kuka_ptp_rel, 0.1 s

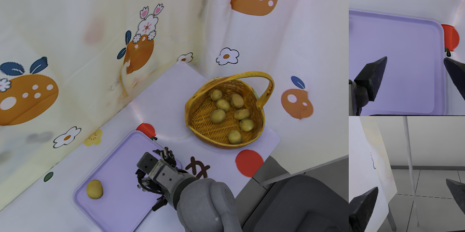R joints -97 63 72 133 39 -35 -25, 424 -335 203, 93 26 -28, 26 -96 -1, 88. L joints -29 -23 72 -102 -121 21 -43, 610 343 98, 65 2 -76, 14 -99 9, 73. Camera 449 386 753, 28 -29 -91, -72 -69 -1

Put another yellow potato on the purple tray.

L: PTP_REL {A1 -0.09, A2 -0.04, A3 0.04, A4 -0.61, A5 0.15, A6 0.21, A7 0.06}
L: GRIP(74.3)
